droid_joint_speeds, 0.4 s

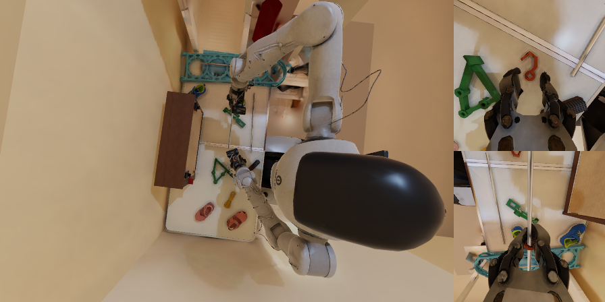R joints 70 -37 -103 -110 -48 -34 -12, 320 -344 223, 7 41 -91, 100 2 9, 7. L joints 79 -79 -37 -96 81 -11 -56, 264 -62 38, 23 -46 -86, -89 -46 1, 37. Camera 323 -55 1189, 1 -4 -100, -99 -12 0

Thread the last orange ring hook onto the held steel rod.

[0.00, 0.00, 0.00, 0.00, 0.00, 0.00, 0.00, 1.00, -0.07, -0.11, 0.04, 0.23, 0.03, 0.01, -0.06, 0.70]
